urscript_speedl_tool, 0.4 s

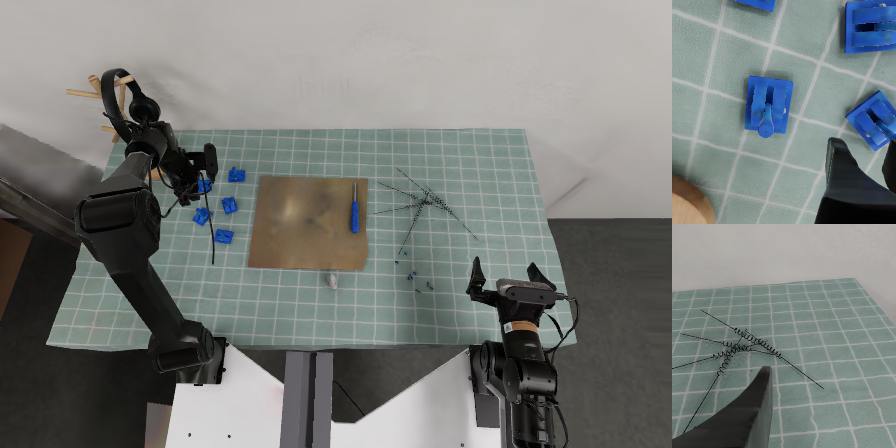R 330 711 203, 11 35 93, 99 0 -11, 100. L -354 836 433, 1 100 -3, 21 -3 -98, 25. Camera 910, 0 92 38, 100 0 0

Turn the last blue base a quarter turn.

speedl(in_tool([0.000, 0.000, 0.000, 0.00, 0.00, 0.00]), a=5) # right
rq_move(0) # right
speedl(in_tool([0.000, 0.043, 0.011, 0.02, 0.01, 0.39]), a=5) # left
rq_move(189) # left
